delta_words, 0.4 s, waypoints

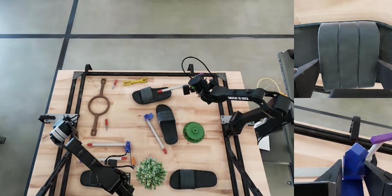R 285 953 551, -6 62 78, 97 -13 18, 22. L -179 996 31, -21 98 -1, 98 21 -2, 67. Camera 1054, 0 90 43, 100 0 0

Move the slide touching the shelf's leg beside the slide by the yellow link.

R right 0 close 22 L up 1 tipaway 0 close 46
